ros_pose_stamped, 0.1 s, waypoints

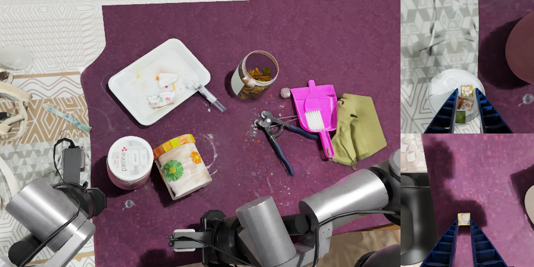R 163 43 15, 1 26 -97, 100 0 1, 18. L 262 310 14, 26 2 -97, 6 -100 0, 28. Camera 156 190 859, 30 -18 -94, -5 -98 17
right_pose: {position: {x: 0.1634, y: 0.0428, z: 0.0150}, orientation: {x: -0.699, y: -0.703, z: -0.096, w: 0.090}}
right_gripper: {position: 0.0185}
left_pose: {position: {x: 0.2618, y: 0.3102, z: 0.0141}, orientation: {x: -0.991, y: -0.031, z: -0.130, w: 0.004}}
left_gripper: {position: 0.0278}

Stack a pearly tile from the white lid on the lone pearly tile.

right_pose: {position: {x: 0.1627, y: 0.0429, z: 0.0152}, orientation: {x: -0.700, y: -0.702, z: -0.091, w: 0.091}}
right_gripper: {position: 0.0304}
left_pose: {position: {x: 0.2620, y: 0.3098, z: 0.0144}, orientation: {x: -0.991, y: -0.026, z: -0.131, w: 0.003}}
left_gripper: {position: 0.0203}
